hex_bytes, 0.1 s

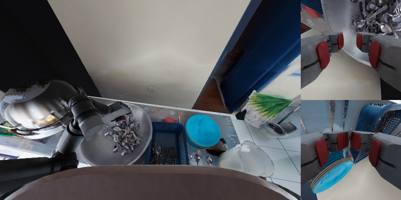R 349 779 55, -51 71 49, -83 -55 -8, 5. L -161 640 369, 17 90 39, -92 29 -25, 38. Base. Head 0 50. Camera 902, 0 77 63, 100 0 0

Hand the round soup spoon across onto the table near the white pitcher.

8207C98038157FB7FCF41800800800800800800A99800800800800800
